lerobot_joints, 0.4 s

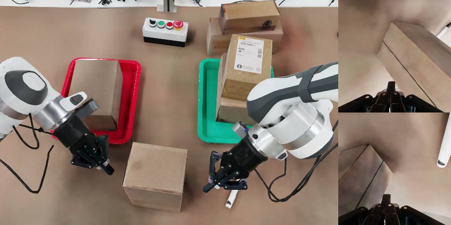R joints 35 9 11 -149 84 133 2, 191 -106 105, -42 65 -63, -59 -72 -36, 1. L joints -40 9 7 -145 -67 117 14, 231 158 129, -53 -62 -58, 29 -77 57, 0. Camera -8 -3 860, 49 0 -87, 0 -100 0
{"right_j1.pos": 35.3, "right_j2.pos": 8.8, "right_j3.pos": 11.3, "right_j4.pos": -148.6, "right_j5.pos": 83.9, "right_j6.pos": 132.7, "right_j7.pos": 2.5, "right_grip.pos": 1, "left_j1.pos": -40.3, "left_j2.pos": 9.2, "left_j3.pos": 6.8, "left_j4.pos": -144.8, "left_j5.pos": -67.2, "left_j6.pos": 116.6, "left_j7.pos": 14.2, "left_grip.pos": 0}

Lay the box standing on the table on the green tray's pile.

{"right_j1.pos": 32.4, "right_j2.pos": 11.9, "right_j3.pos": 10.0, "right_j4.pos": -148.2, "right_j5.pos": 88.8, "right_j6.pos": 124.0, "right_j7.pos": -4.6, "right_grip.pos": 0, "left_j1.pos": -40.4, "left_j2.pos": 11.0, "left_j3.pos": 6.7, "left_j4.pos": -144.2, "left_j5.pos": -68.0, "left_j6.pos": 117.0, "left_j7.pos": 15.4, "left_grip.pos": 1}
